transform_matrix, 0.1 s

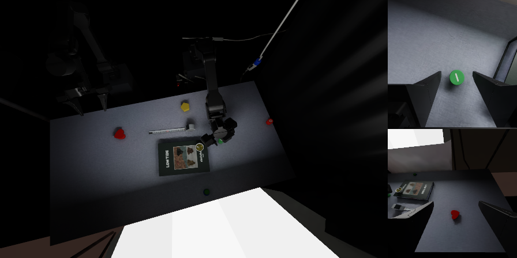R 350 -253 273, 77 1 -64, -1 -100 -2, 86. L 536 258 31, 47 19 -86, 38 -93 0, 62. Camera 695 75 914, -27 6 -96, 23 97 0
right matrix: 0.637 -0.009 0.771 0.350 -0.021 -1.000 0.006 -0.253 0.771 -0.021 -0.637 0.273; gripper: 0.086
left matrix: 0.798 0.377 0.471 0.536 0.327 -0.926 0.189 0.258 0.507 0.003 -0.862 0.031; gripper: 0.062

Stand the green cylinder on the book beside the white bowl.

right matrix: 0.636 -0.009 0.771 0.350 -0.022 -1.000 0.006 -0.253 0.771 -0.021 -0.636 0.273
left matrix: 0.797 0.378 0.470 0.536 0.328 -0.926 0.188 0.258 0.507 0.004 -0.862 0.023
